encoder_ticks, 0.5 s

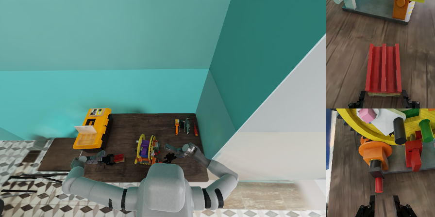R joints 35 49 -60 -111 37 42 41, 297 -3 63, -9 73 -68, 95 -14 -27, 30. L joints -73 75 130 -51 -75 -49 -74, 314 461 22, 20 -78 -60, -97 -24 -1, 59. Camera -48 -1 1192, 64 1 -77, 0 -100 -1
2445,2600,1371,791,2473,2525,2516,30,1221,2907,3529,1465,1194,1486,1209,59

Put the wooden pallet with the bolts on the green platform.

2445,2600,1371,791,2473,2525,2516,30,1237,2892,3530,1479,1176,1476,1199,54
